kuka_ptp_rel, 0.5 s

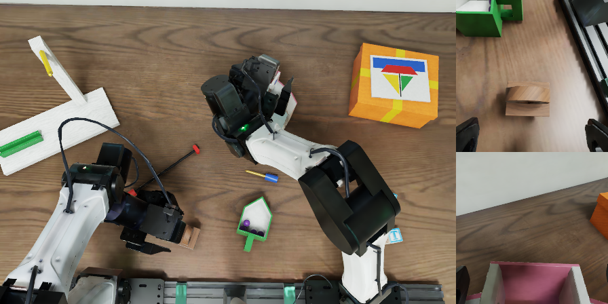R joints 38 119 72 8 63 31, 471 -75 146, 83 -49 -28, -49 -87 7, 96. L joints -5 73 37 -65 39 106, 129 133 97, -20 -61 -77, -96 29 1, 75. Camera 27 30 892, 33 -1 -95, 1 -100 2

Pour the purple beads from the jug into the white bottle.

R: PTP_REL {A1 0.39, A2 -2.38, A3 1.36, A4 -4.10, A5 0.58, A6 1.48}
R: GRIP(96.2)
L: GRIP(75.8)
